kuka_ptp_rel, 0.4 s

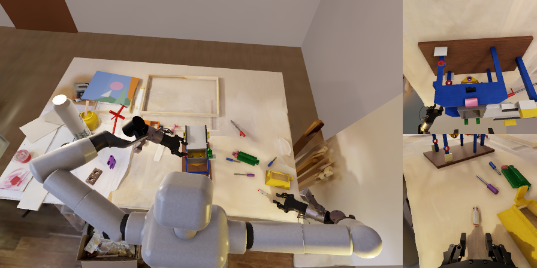R joints 8 109 -74 -92 86 -56 60, 238 -401 33, 46 80 -39, 87 -50 0, 31. L joints -133 55 126 -111 97 -26 43, 376 52 206, 8 -73 -68, 100 8 2, 48. Camera -195 -36 1152, 57 1 -82, 6 -100 3

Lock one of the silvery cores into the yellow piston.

R: PTP_REL {A1 0.05, A2 -0.32, A3 0.64, A4 -0.96, A5 -1.92, A6 0.75, A7 -2.17}
R: GRIP(31.5)
L: GRIP(47.0)
